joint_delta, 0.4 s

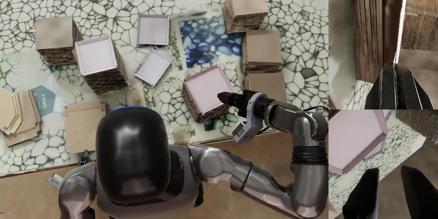R joints 72 -65 -92 -25 -41 -70 -6, 148 -214 212, 53 54 -65, 0 77 64, 20. L joints 60 11 12 -25 -96 30 -37, 88 169 59, 95 -23 -20, 20 -1 98, 0. Camera -48 -30 948, 25 -4 -97, -17 -99 0

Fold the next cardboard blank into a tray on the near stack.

R607446494491633579574501 L519514569414531520478499
